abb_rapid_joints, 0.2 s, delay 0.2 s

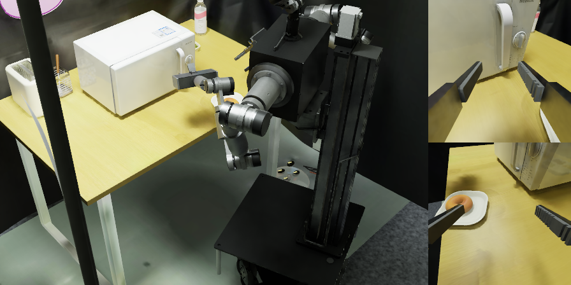R joints 74 -47 -65 -117 93 68 -48, 396 -324 120, 56 66 -50, 76 -65 -1, 92. L joints -89 -115 150 -112 24 66 -5, 531 -76 170, 66 -65 -38, -70 -71 0, 46. Torso joints 493. Base. Head -8 42. Camera -421 1585 1377, 35 -69 -63, -90 -45 0
T_ROB_R: MoveAbsJ [74.0,-46.7,-65.0,-116.7,93.3,67.6,-48.3], vmax, fine, tool0;
T_ROB_R: g_MoveTo 92.0;
T_ROB_L: MoveAbsJ [-89.5,-115.3,150.4,-112.4,23.7,65.8,-4.8], vmax, fine, tool0;
T_ROB_L: g_MoveTo 45.6;
Set_torso [492.6];
Set_base [0.0,0.0,0.0];
Set_head [-7.9,41.9];

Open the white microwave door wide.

T_ROB_L: MoveAbsJ [-94.4,-123.0,146.3,-95.1,24.7,56.7,-6.9], vmax, fine, tool0;
T_ROB_L: g_MoveTo 43.6;
